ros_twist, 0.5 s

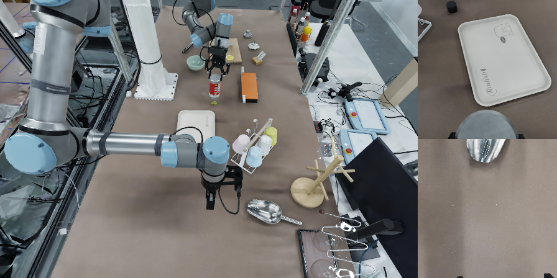R 401 -833 190, -6 -7 -100, 3 -100 7, 87. L 394 -145 201, -13 -48 -87, -96 26 0, 68. Camera 413 -1138 1000, -3 58 -81, 100 6 0

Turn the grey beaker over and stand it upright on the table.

right_twist: {linear: {x: 0.000, y: 0.000, z: 0.000}, angular: {x: 0.00, y: 0.00, z: 0.00}}
right_gripper: {position: 0.087}
left_twist: {linear: {x: 0.000, y: 0.000, z: -0.003}, angular: {x: 0.00, y: 0.00, z: 0.00}}
left_gripper: {position: 0.028}
